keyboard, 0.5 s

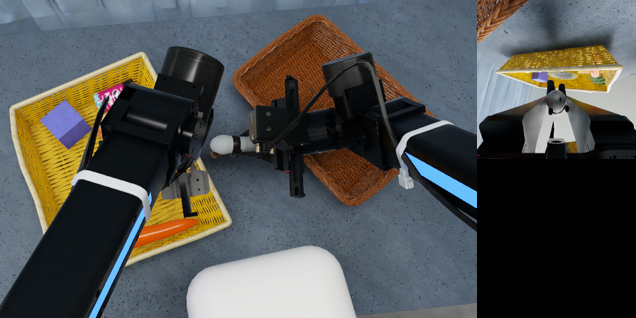R 16 668 253, -83 56 5, 2 13 -99, 26. L -75 626 224, -4 97 25, 14 25 -96, 49. Camera 821, 0 95 33, 100 0 0

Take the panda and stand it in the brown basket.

R> x26 L> a25 r38 s19 i5 j1
